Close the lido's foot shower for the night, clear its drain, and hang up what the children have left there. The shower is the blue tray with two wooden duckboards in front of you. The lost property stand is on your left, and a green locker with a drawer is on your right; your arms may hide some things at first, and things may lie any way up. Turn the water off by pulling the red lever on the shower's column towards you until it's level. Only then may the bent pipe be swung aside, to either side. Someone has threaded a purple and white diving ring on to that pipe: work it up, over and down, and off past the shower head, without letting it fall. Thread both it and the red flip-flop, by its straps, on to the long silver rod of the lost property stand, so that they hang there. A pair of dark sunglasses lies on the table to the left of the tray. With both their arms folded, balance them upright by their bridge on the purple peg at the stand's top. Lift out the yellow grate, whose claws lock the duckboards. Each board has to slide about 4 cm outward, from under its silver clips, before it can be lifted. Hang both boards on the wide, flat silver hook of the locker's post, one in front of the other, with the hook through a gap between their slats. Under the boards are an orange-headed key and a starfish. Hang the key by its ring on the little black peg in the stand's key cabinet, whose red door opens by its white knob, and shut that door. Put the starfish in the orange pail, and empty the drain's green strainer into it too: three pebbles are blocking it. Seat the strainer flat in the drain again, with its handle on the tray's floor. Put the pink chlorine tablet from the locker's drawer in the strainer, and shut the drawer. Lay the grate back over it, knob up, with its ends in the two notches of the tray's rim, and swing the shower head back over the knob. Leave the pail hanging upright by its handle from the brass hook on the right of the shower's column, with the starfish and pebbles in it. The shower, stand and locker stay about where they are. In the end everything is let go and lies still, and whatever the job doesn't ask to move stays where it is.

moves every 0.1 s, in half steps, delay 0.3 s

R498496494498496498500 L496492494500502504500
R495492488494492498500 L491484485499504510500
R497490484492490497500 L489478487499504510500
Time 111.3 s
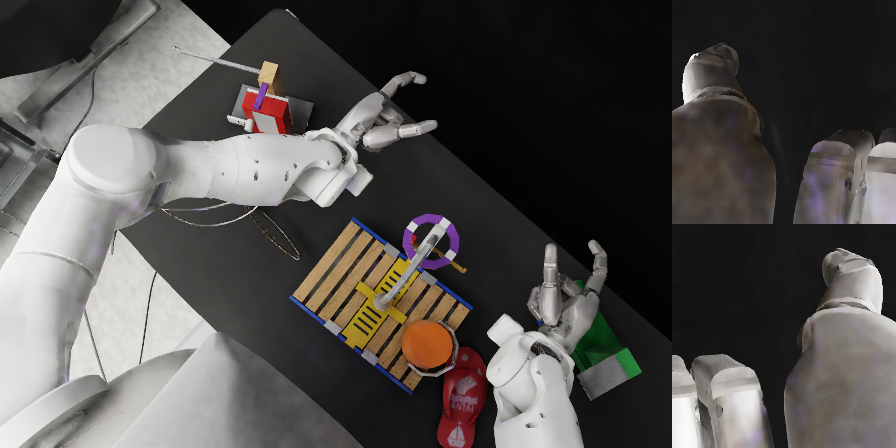C578 R591700283485495599416448484094e561659163 L537700344600500501499542591096e425653300

R497490484494490498500 L489478487499506510500
R497490484494492498500 L489480487499506510500
R497490484492490496500 L489480487501504510500
R499494490494494498500 L491486491501502508500
R499494490496494498500 L491484491499502508500
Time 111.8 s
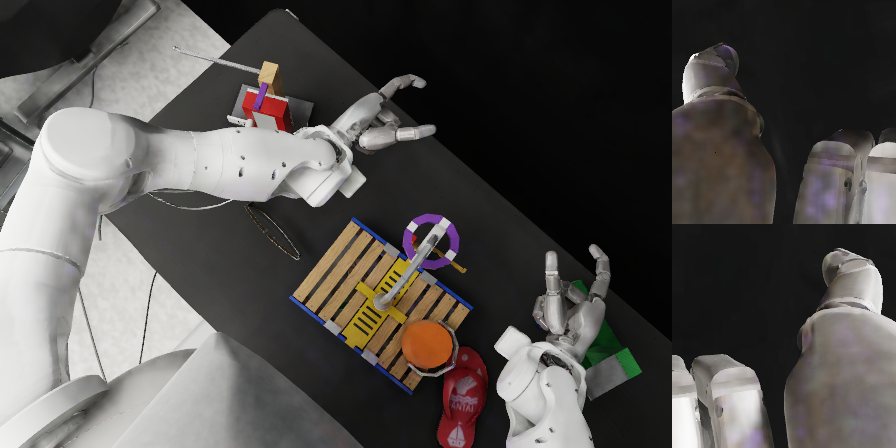C578 R590697280476501597416449480094e563655159 L534695340600509496500543590096e420647302

R495492486494490498500 L489482487499504510500
R497490484494490498500 L489478489499506510500
R497490484494492496500 L487480489499506510500
R495490484492492496500 L487478487499504510500
R497490484492490497500 L489478487499504510500
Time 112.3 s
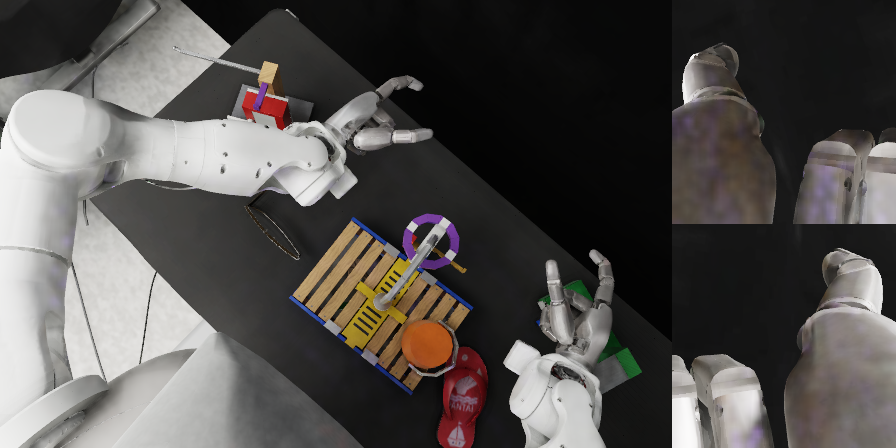C578 R589695276468507595417450476094e565650155 L532690336598518492500544590096e415640304

R499494490496494500500 L492486494502504506500
R497494490496494498500 L488488495502504506500e482492499
R495492486494490498500 L482484493499506508500
R499490484494490498500 L480480495499506508500
R497490486494492496500 L482480493499504510500
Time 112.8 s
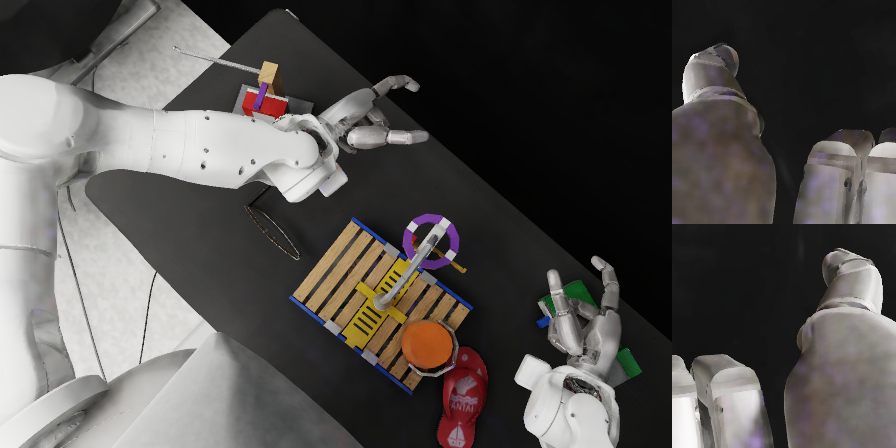C578 R588693273462513592417451473094e565646151 L529685333596526487500543590096e411633305

R495490486494492496500 L482480493499504510500
R495492484492490497500 L482480493501506508500
R499494488494492498500 L486486495502504506500
R499494490496494498500 L484486499500504506500
R495494488494492498500 L478486499499506508500
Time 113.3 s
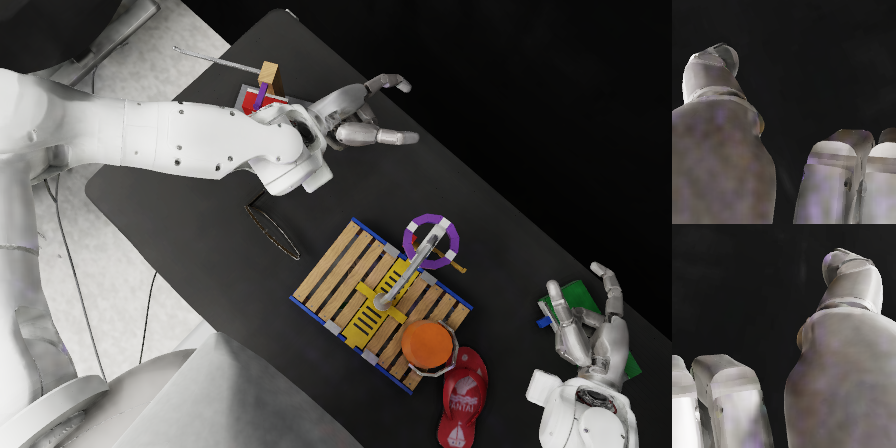C578 R587690268454520587419451468094e566642147 L524680331592534482501544590096e404628305

R495492486494492498500 L476484500501504508500
R497492488494492498500 L478484501501504508500
R497494488494492498500 L478482501501506508500
R495494486494492498500 L478482501501506508500
R495494486494492498500 L478484499499504508500
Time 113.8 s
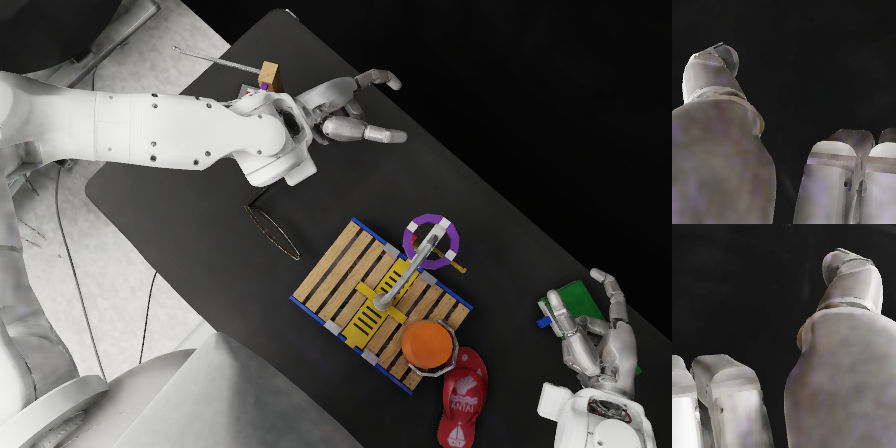C578 R586688265449525582420451465094e566639144 L519676330589540478502543590096e399625303

R499494492496494498500 L484490499
R497496492496494498500 L482492503502504504500
R495496488494492498500 L476492502501506508500
R495496486494492498500 L474490502501506508500
R495496488494492498500 L474490502502506506500
